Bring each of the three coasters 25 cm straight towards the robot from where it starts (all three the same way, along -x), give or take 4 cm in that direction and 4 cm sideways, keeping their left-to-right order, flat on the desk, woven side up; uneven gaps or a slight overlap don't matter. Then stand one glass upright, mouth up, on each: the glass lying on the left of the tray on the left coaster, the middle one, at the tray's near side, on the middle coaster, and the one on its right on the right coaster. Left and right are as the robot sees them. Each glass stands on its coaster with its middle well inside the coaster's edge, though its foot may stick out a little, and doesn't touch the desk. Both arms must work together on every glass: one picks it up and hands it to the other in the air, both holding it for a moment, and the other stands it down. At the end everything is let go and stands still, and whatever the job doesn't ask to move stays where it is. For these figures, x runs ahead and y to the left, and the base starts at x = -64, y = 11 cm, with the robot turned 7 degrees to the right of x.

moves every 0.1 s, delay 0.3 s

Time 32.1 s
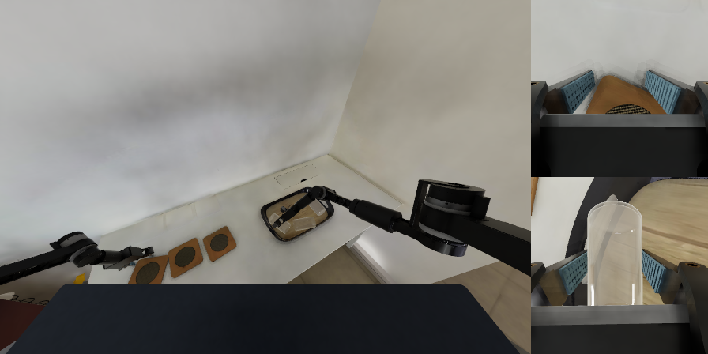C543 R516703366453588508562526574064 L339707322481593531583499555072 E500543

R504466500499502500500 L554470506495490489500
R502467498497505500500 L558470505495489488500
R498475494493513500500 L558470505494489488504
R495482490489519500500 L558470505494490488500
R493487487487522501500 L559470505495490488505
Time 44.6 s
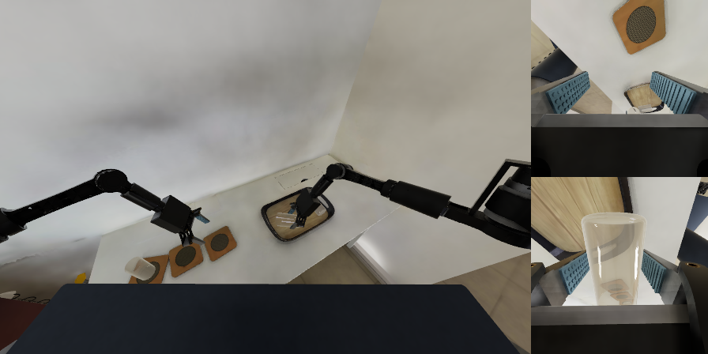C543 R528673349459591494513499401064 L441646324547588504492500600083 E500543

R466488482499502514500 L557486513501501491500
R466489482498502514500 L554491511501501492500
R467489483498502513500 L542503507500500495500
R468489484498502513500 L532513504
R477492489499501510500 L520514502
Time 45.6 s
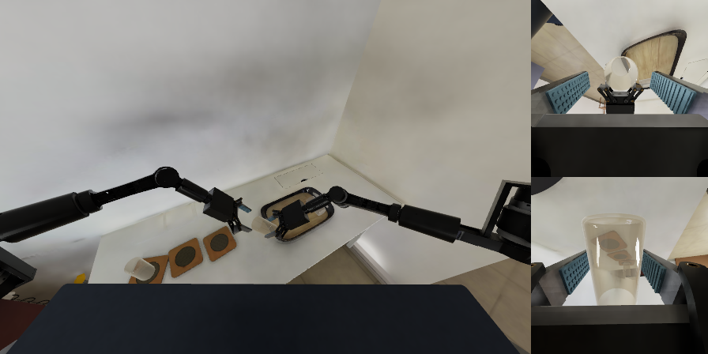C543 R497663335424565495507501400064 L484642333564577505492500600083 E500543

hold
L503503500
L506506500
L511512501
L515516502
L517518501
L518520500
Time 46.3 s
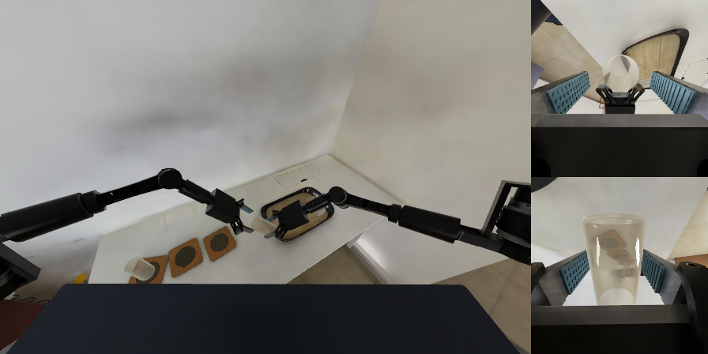C543 R497663334424565495507501400064 L486644333564577505492500600083 E500543

L514516500500500499495
L511512500500500499495
L506507501500500500495
L503502500500500500491
L501500500500500500491
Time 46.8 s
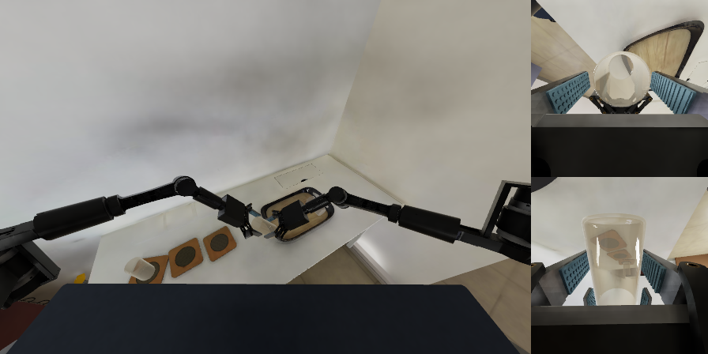C543 R497663334424565495507501400064 L494653334564576505492500600081 E500543

L500500500500500500491
L500500500500500500491
L500500499500500500491
L500500499500500500491
L500500500500500500491
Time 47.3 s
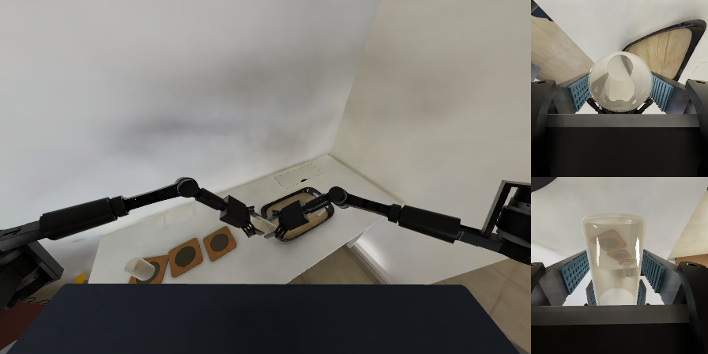C543 R497663334424565495507501400064 L495654334564576505492500600066 E500543

L500500500500500500495
R500500500500500500520 L500500500500500500495
R500500500500500500520 L500500500500500500495
R500499500500500500517 L500499500500500500506
R500498500500500500507 L500498500
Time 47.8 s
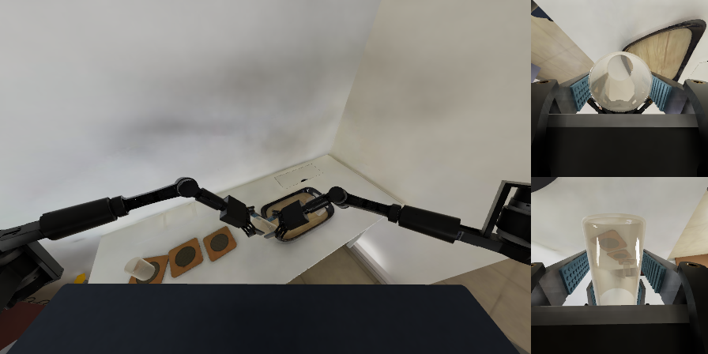C543 R497663334424565495507501400065 L495654334564576505492500600064 E500543

R506493500 L496497500
R512489501 L491497499
R523486505503498499500 L478499498500500501500
R531485508505497497500 L467500497500500503500
R537493516513492493500 L453505496499500507500
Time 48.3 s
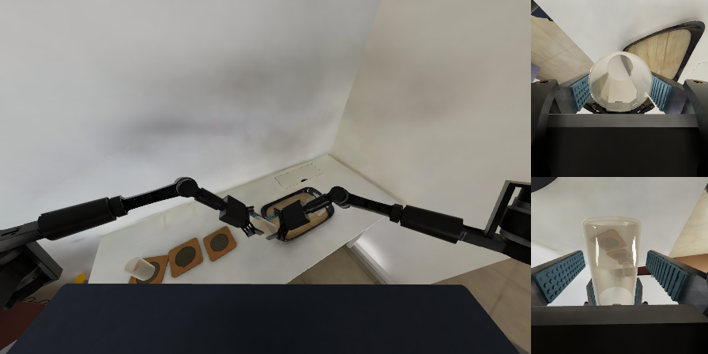C543 R499661334424565495507501400082 L493653334564576505492500600064 E500543

R540501522520486490500 L443509495499500509500
R541508528524482487500 L438513495499500511500
R541514532527479485500 L435515494499500513500
R542516533527477484500 L435515494499500514500
R542516532525476483500 L435515494499500514500
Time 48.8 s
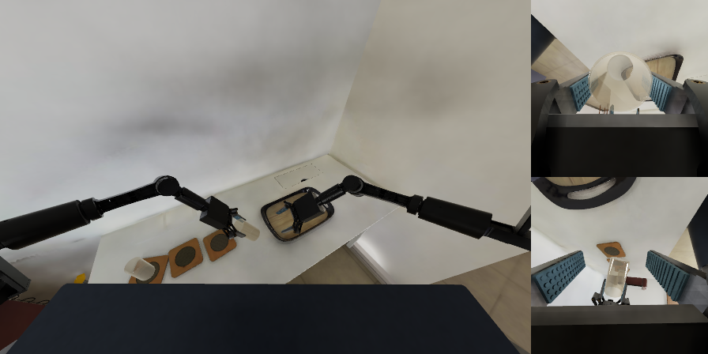C543 R516658341432574499525521405082 L472656332556583504492500600064 E500543

R542516532523476482500 L435516493499500513500
R541515532522475481500 L435516493499500513500
R541515532520474480500 L435515493499500513500
R542515532519473479500 L435515493499500513500
R541516532517473478500 L435515493499499514500
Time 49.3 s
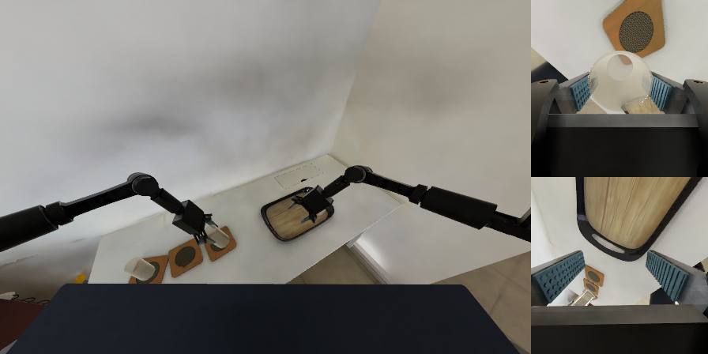C543 R538667357457589512571542444082 L437665329533594503493500600064 E500543

R541516532515473477500 L435515493499499514500
R541515532513472476500 L443516494499500512500
R541515531511472476500 L450517494499500510500
R537516530509475477500 L467516496499500507500
R535518528508478478500 L481515498499500504500
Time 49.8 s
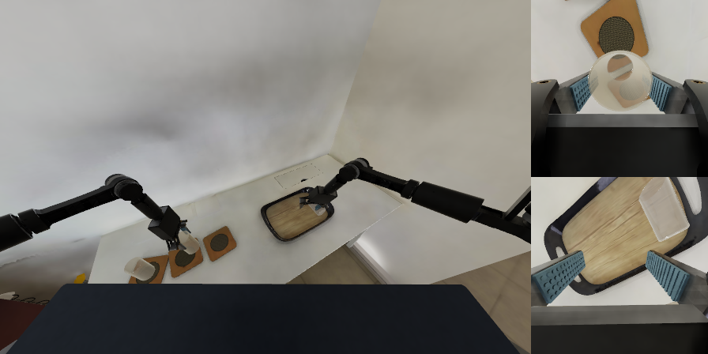C543 R563675376488595528599510507082 L400673326507600501492499600064 E500543

R525520523505484485500 L493510499
R517521518503490490500 L498505499
R508517511502495495500 L500502499
R502512505
R501506502
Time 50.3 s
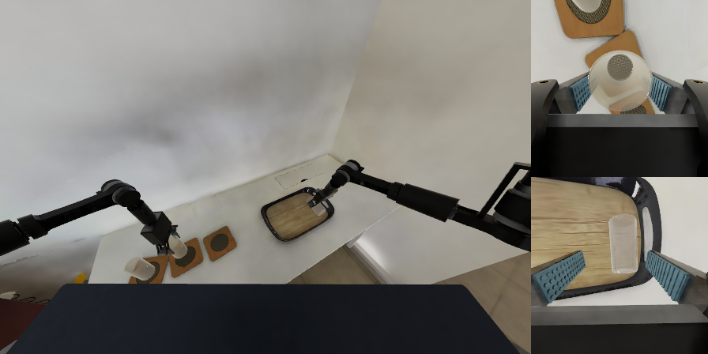C543 R579685389508592538588475540082 L391680324500600500493500600064 E500543

hold
hold
hold
R503504500 L502503500
R505507500 L503507499
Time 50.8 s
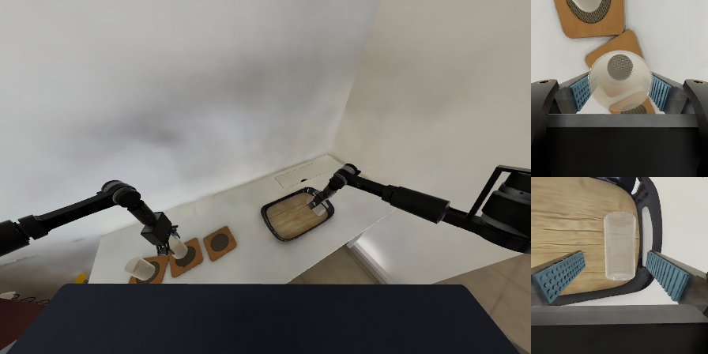C543 R580688390509592539587474541082 L391680324500600500493500600064 E500543

R508515502 L505511498
R510522503 L506515498
R507525505 L504514498
R503524507 L503511499
R501520507 L501507500
R500517506 L500505500
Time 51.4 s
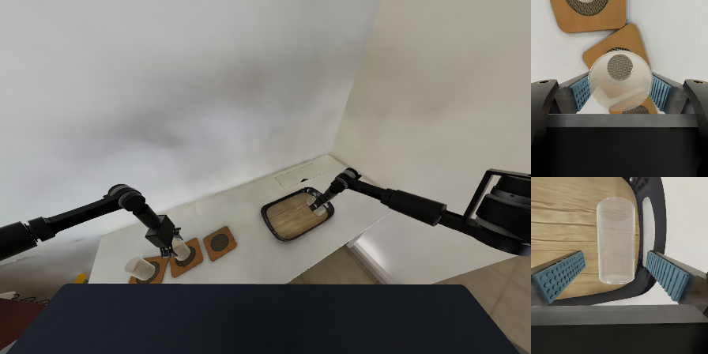C543 R584697392509591539587473542082 L393686323500600500493500600064 E500543

R499511504499500500495 L500503500500500500521
R499507502499500500495 L500501499500500500521
R499503501500500501495 L500500500500500500518
R499501500500500501491 L500500500500500500506
R500500500500500500491
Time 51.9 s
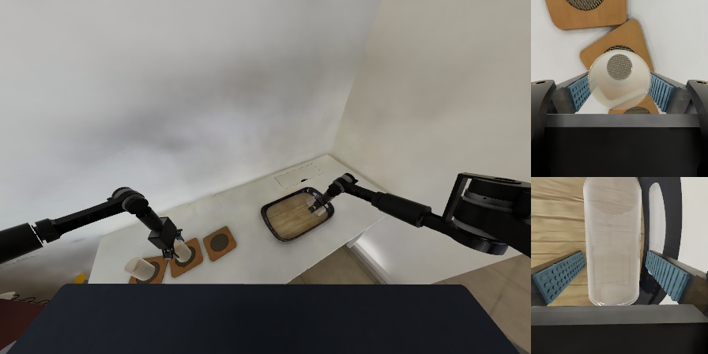C543 R585704394509592539587473542081 L393688323500600500493500600072 E500543

R500500500500500500491
R500500500500500500491
R500500500500500500491
R500500500500500500495
R500500500500500500491
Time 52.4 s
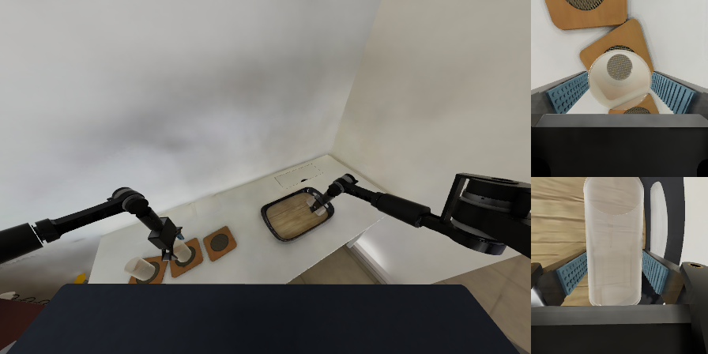C543 R585704395509592539587474542066 L393688323500600500493500600083 E500543

R500500500500500500495
R500496499500500500495 L500493500
R500493499500500500495 L500487500
R500483498500500500506 L502475501
R500474498 L504465501500500499500
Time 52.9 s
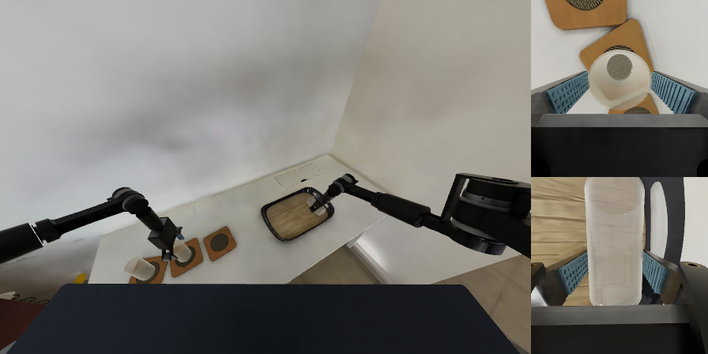C543 R584704394508592539587474542064 L393688323500600500493500600083 E500543

R499464497 L517464503501500495500
R497458496500499500500 L529466504501500491500
R486463489499493504500 L544470506501500488500
R475470481497489507500 L553473507501499485500
R463478473495484510500 L558475507502500484500
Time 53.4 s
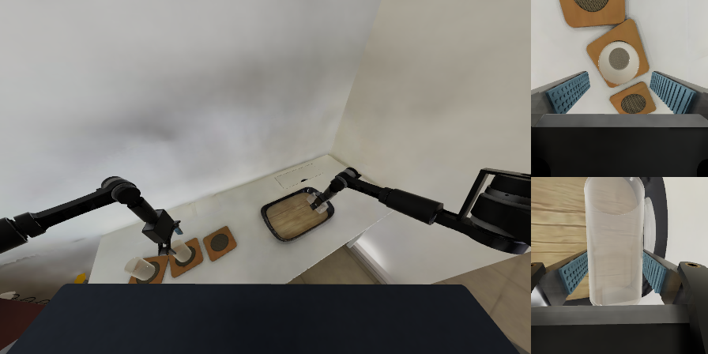C543 R583690392508592538587475543064 L400671324507600501493500600083 E500543

R454484468494480512500 L557475508502500484500
R451487465495480514500 L558475508501500484500
R449487465496480515500 L558474507501500484500
R450487465497481515500 L557475507502500485500
R450488464498481515500 L557475507502500485500
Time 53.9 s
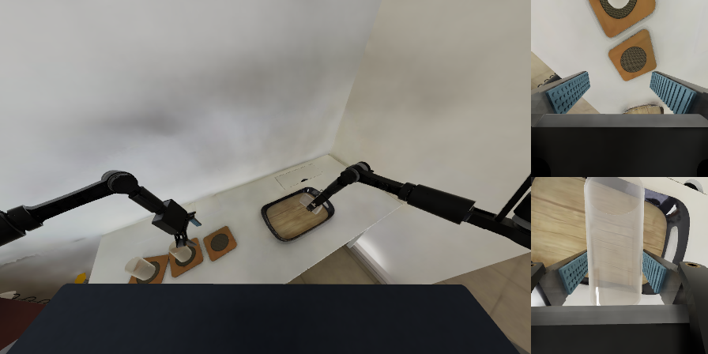C543 R564680379483594530573492568064 L426659327532595502492500600083 E500543

R450488464500481516500 L558475507501500484500
R449487464501482517500 L558475507501500484500
R450487464502482518500 L556478506501500485500
R450487464503483518500 L553482506501500486500
R449487464504484518500 L543495504501500491500
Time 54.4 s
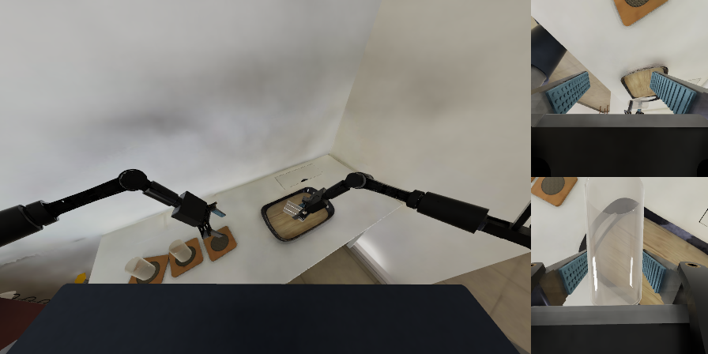C543 R537673361449584516541508591064 L457645331558581505492500600083 E500543

R449487464505484519500 L536506503500500495500
R451488465505486519500 L524511502
R454488467505488518500 L515511500
R466491476503491513500 L508506499
R477494484502494509500 L503502499
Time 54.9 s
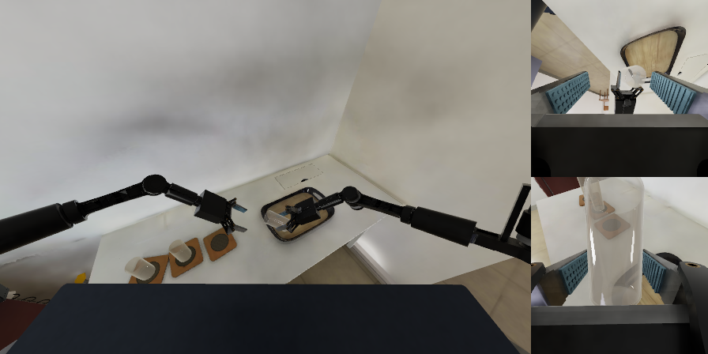C543 R507665341419559500503504600064 L482642333572569505493500600083 E500543

R489497492501498504500
R497499497
hold
hold
hold
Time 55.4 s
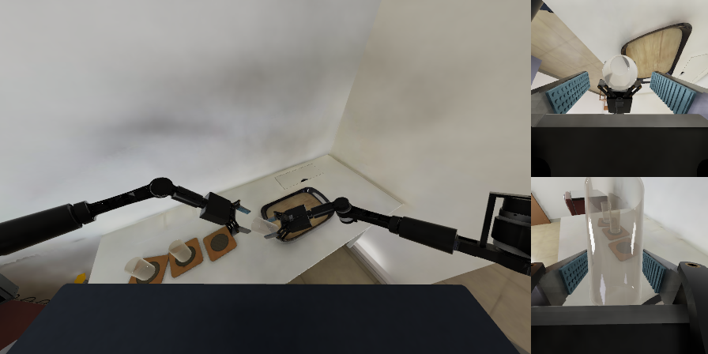C543 R497663334412547494493500600064 L483644333572569506492500600083 E500543

L503503501
L506505501
L512510500
L517514501
L520517501
L520518501
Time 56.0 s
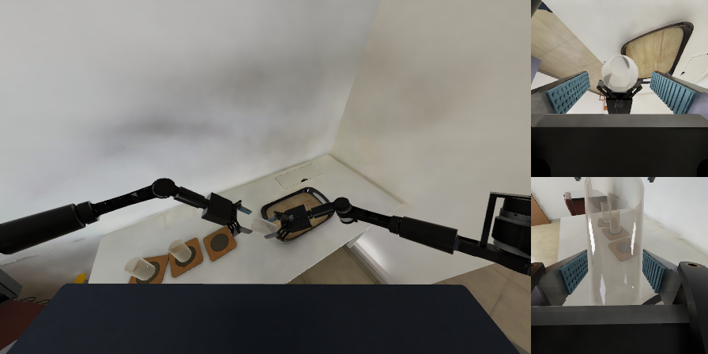C543 R497663334412547494493500600064 L485646333572569506492500600083 E500543

L515514500500501499495
L511510500500501499495
L506505500500500500495
L503502499500500500491
L501501500500500500491
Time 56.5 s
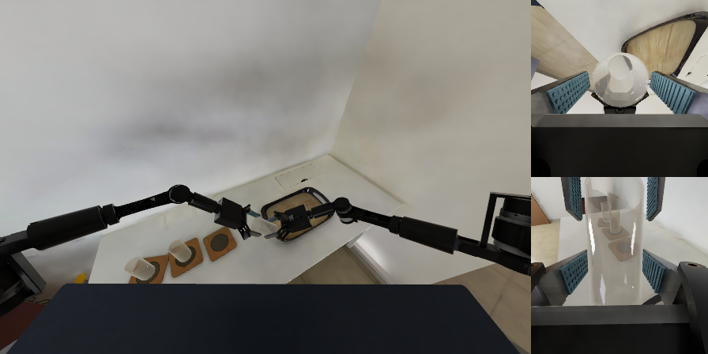C543 R497663334412547494493500600064 L494654334572569505493500600081 E500543

L501500500500500500491
L500499500500500500491
L500500500500500500491
L500500500500500500491
L500500500500500500491
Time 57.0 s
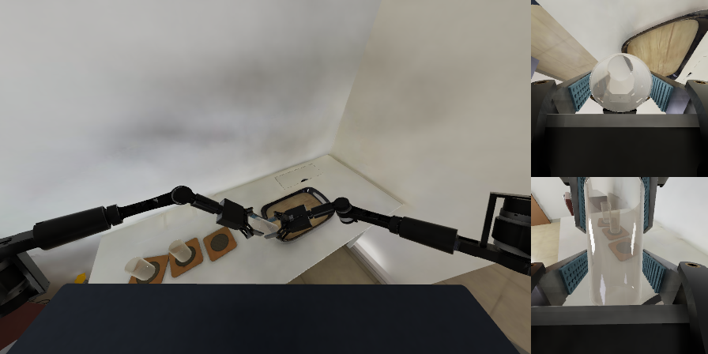C543 R497663334412547494493500600064 L495655334572569505493500600066 E500543

L500500500500500500495
R500500500500500500520 L500499500500500500495
R500500500500500500520 L500499500500500500495
R500499500500500500517 L500499500500500500506
R500498500500500500507 L500498500
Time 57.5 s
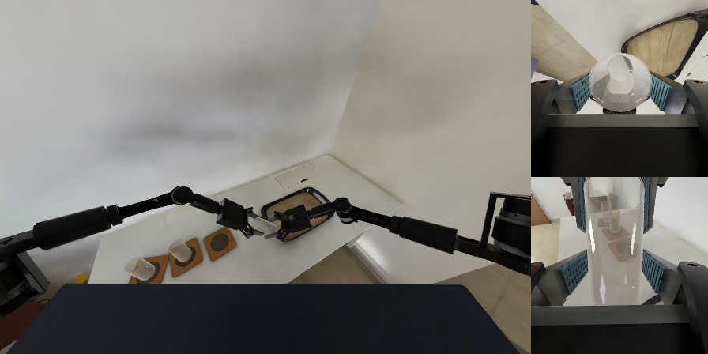C543 R497663334412547494493500600065 L495655334572569505493500600065 E500543

R506495501 L496498500
R512493501 L493497500
R524488503 L481499500500500502500
R534483503 L471501500499500505500
R542479505 L458508502499500511500
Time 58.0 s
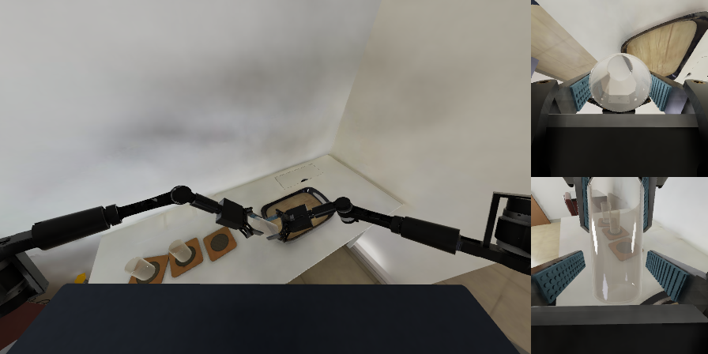C543 R498662334412547494494500600082 L494654334572569505492500600065 E500543

R547476505 L449514504499500516500
R540479505 L443520507499500522500
R532483504 L441523509499500525500
R518490502 L441524510499501526500
R508496502 L441524509498501526500
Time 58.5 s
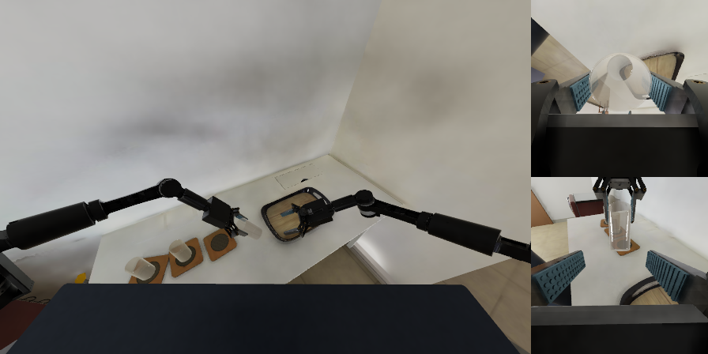C543 R518652335412547494494500600082 L474659335557582504492501600065 E500543

R501498500 L446524508498500524500
L450524507498500523500
L464522505499501517500
L477519503499501511500
L489513501499500505500
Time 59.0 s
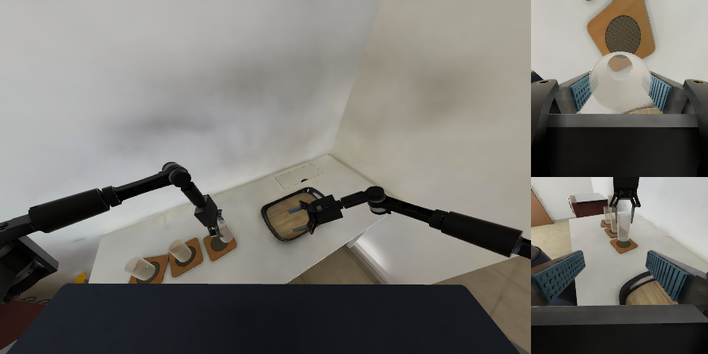C543 R524648336412547494494500600082 L443672340514599501492500600065 E500543

L497508500
L500504500
hold
hold
hold
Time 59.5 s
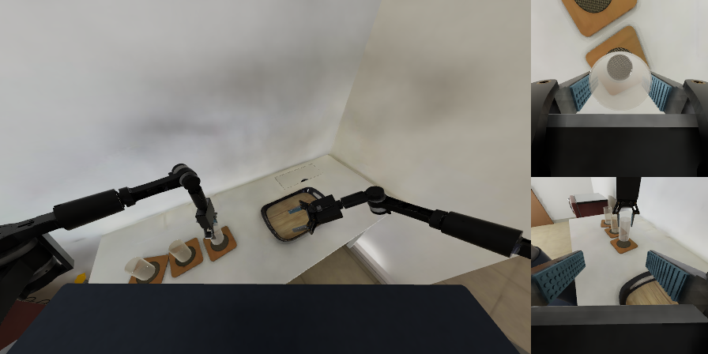C543 R524648336412547494494500600082 L434680341500600500492500600065 E500543

L500503500
L500508500
L500513499
L501515499
L501513500
L500510500
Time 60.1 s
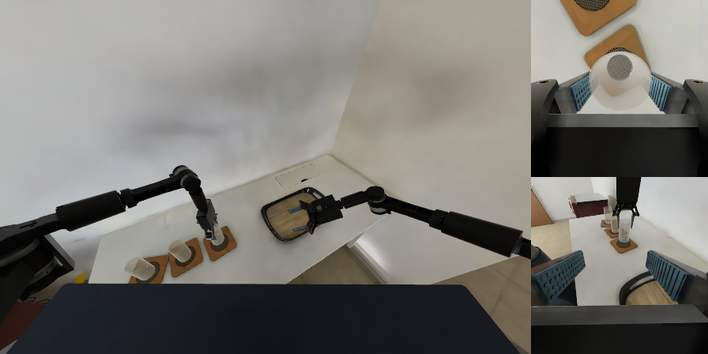C543 R524648336412547494494500600082 L434682341500600500492500600065 E500543

L500506500500500500521
L500503500500500500521
L500501500501500500518
L500500500501500500506
L500493500
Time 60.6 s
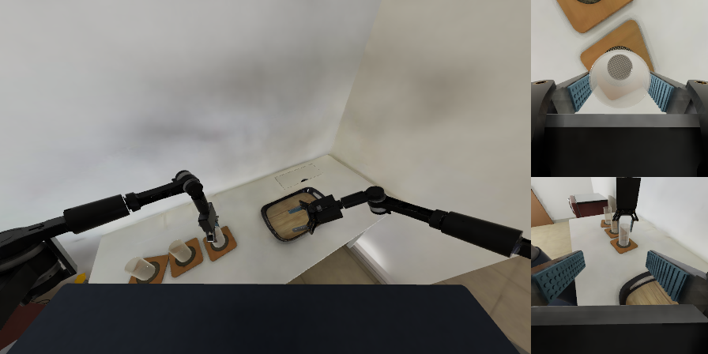C543 R524648336412547494494500600082 L434687341500600500492500600072 E500543

L500487500
L500472499
L501460498
L503454495
L505452491
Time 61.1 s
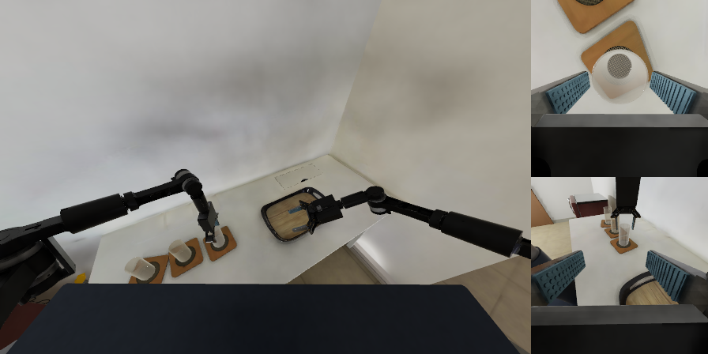C543 R524648336412547494494500600082 L434684341500600501493499600083 E500543

L504462491
L503474493
L502487496
L501496499
hold
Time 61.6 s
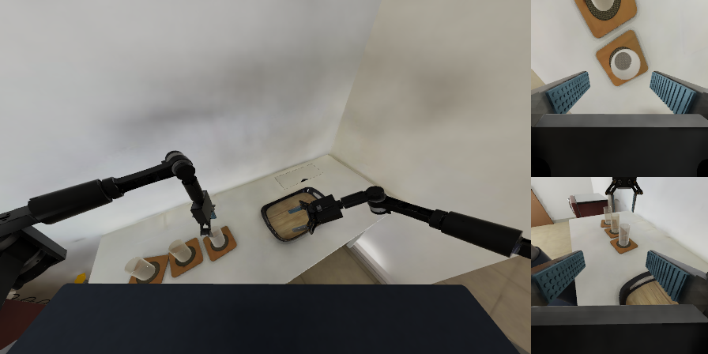C543 R524648336412547494494500600082 L436662337500600501492499600083 E500543

hold
hold
hold
hold
hold
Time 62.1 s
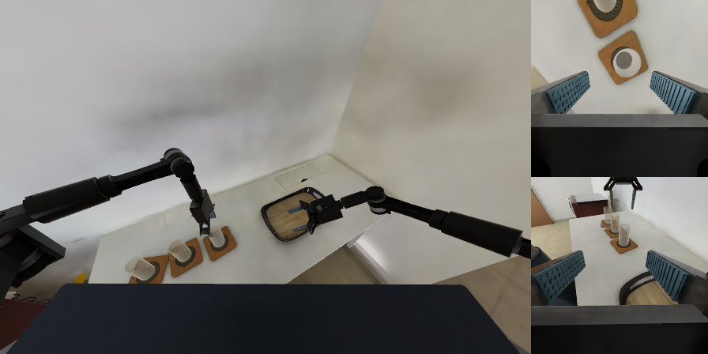C543 R524648336412547494494500600082 L436660337500600501492499600083 E500543

hold
hold
hold
hold
hold
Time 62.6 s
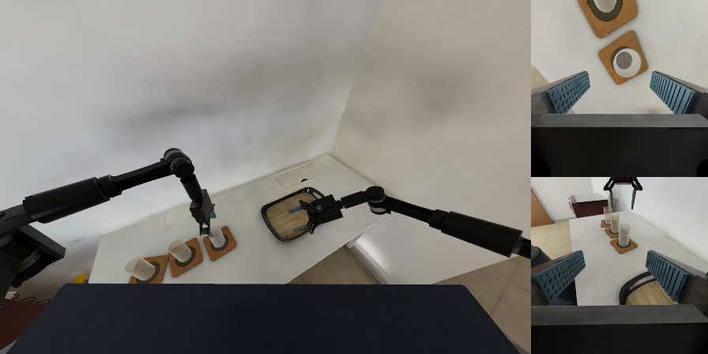C543 R524648336412547494494500600082 L436660337500600501492499600083 E500543

hold
hold
hold
hold
hold
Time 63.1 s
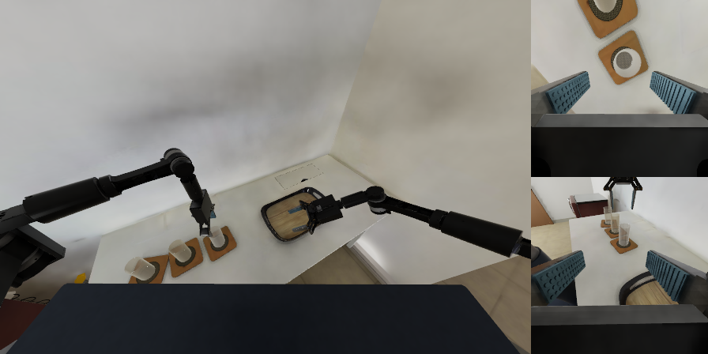C543 R524648336412547494494500600082 L436660337500600501492499600083 E500543

done
